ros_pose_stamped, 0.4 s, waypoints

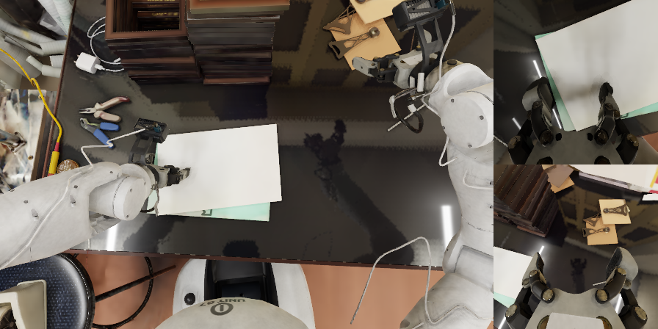R 560 -342 230, 78 23 -58, 27 -96 -2, 120. L 410 130 13, 34 -21 -92, -31 -94 10, 86. Camera 252 -47 775, 19 -2 -98, -9 -100 0
right_pose: {position: {x: 0.5599, y: -0.3420, z: 0.2298}, orientation: {x: -0.883, y: -0.117, z: -0.450, w: 0.072}}
right_gripper: {position: 0.1202}
left_pose: {position: {x: 0.4098, y: 0.1303, z: 0.0131}, orientation: {x: 0.968, y: -0.147, z: 0.188, w: 0.082}}
left_gripper: {position: 0.0855}

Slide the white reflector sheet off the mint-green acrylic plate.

left_pose: {position: {x: 0.4043, y: 0.1069, z: 0.0131}, orientation: {x: 0.967, y: -0.150, z: 0.186, w: 0.086}}
left_gripper: {position: 0.0846}
